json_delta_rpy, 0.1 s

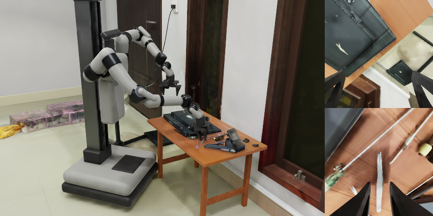R 563 0 18, 19 -1 -98, 98 -4 19, 24. L 270 270 173, 0 3 -100, -100 -3 0, 89. Camera 922 -1651 816, -32 88 -34, 94 35 0

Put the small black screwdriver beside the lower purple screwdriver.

{"right": {"position": {"x": -0.2, "y": -0.1, "z": 7.5}}}
